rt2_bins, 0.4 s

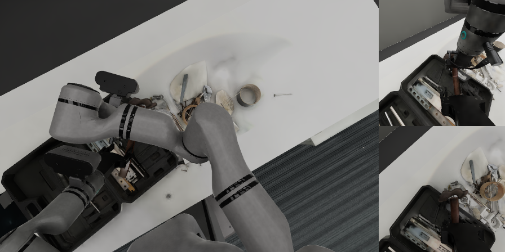R 376 -63 104, 1 0 -100, -69 -73 0, 27. L 320 12 138, 33 -32 -89, -68 -74 1, 53. Camera 246 -192 706, 6 -5 -100, -49 -87 1

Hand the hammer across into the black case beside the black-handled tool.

0 129 134 127 128 128 126 255 132 117 114 128 126 124 59
